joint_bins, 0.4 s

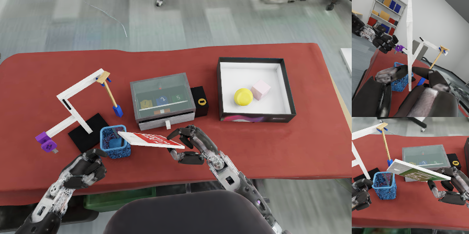R joints -12 -10 23 -105 19 -8 9, 329 -17 185, 29 95 6, 83 -29 47, 5, tips 19 22 140, 19 55 142, 4 36 88, -12 31 84, -31 31 83. L joints -5 38 -23 -102 59 -2 -33, 290 152 205, 0 -81 58, 97 -14 -19, 26, tips 14 19 140, 13 69 146, 15 37 84, 30 31 80, 47 27 75. Camera 98 -6 766, 46 -7 -89, -16 -99 -1

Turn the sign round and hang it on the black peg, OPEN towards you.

170 152 122 103 59 160 161 0 128 128 128 128 128 128 128 128 128 128 128 128 128 128 128 128 128 128 128 128 128 128 81 128 128 128 128 128 128 128 128 128 128 128 128 128 128 128
